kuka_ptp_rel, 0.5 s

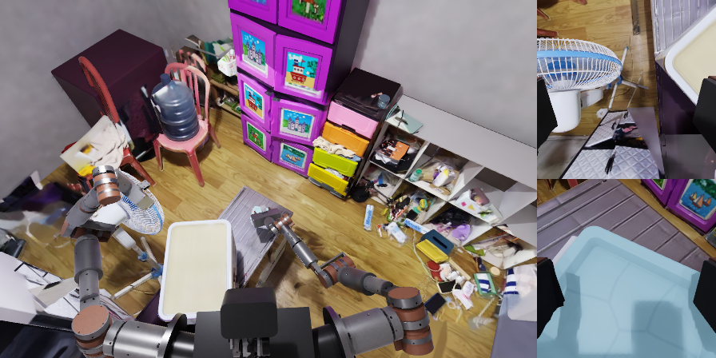R joints -59 103 78 -49 -20 37 25, 632 -32 107, 69 18 -71, 24 -97 -1, 72. L joints -157 -53 123 -117 -72 131 -28, 475 410 580, 26 -1 -97, -66 -73 -17, 72. Camera -94 -34 1548, 54 -2 -84, -5 -100 0

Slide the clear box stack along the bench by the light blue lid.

R: PTP_REL {A1 -1.21, A2 -6.56, A3 -5.38, A4 -3.78, A5 21.26, A6 -1.41, A7 -18.90}
